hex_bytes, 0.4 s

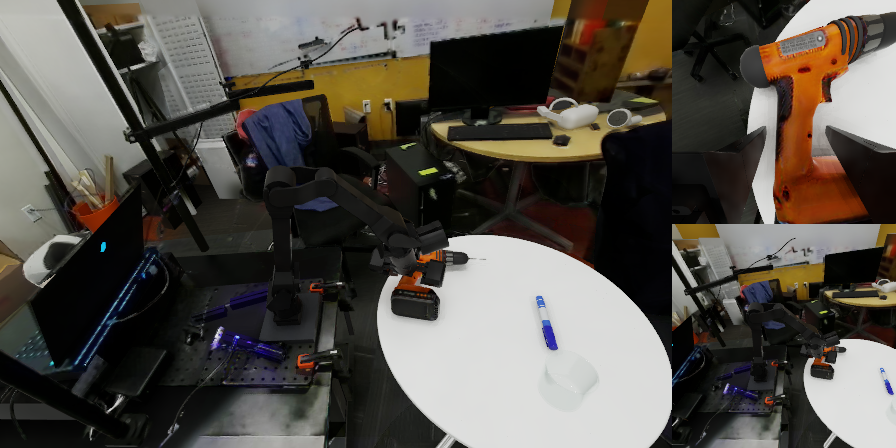R 93 658 561, 17 93 33, 89 0 -45, 67. Camera 706, -10 62 78, 99 16 0

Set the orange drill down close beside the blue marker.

7F17FF8678008008003DA
